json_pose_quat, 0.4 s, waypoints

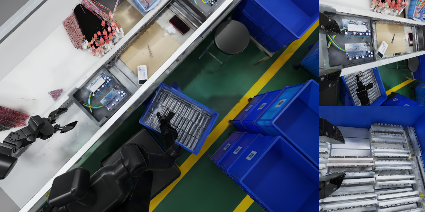R 101 -489 293, 43 -20 -88, -87 -34 -35, 36. L 368 -110 1014, 4 -64 -77, -100 -1 -4, 41. Camera 70 -437 1828, 7 -6 -100, -63 -77 0
{"right": {"position": [0.101, -0.489, 0.293], "rotation": [0.046, -0.784, 0.571, -0.239], "gripper": 0.036}, "left": {"position": [0.368, -0.110, 1.014], "rotation": [0.224, 0.663, -0.666, 0.256], "gripper": 0.041}}

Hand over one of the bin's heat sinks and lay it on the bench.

{"right": {"position": [0.111, -0.482, 0.293], "rotation": [0.048, -0.785, 0.570, -0.238], "gripper": 0.037}, "left": {"position": [0.368, -0.109, 1.015], "rotation": [0.225, 0.663, -0.666, 0.257], "gripper": 0.043}}
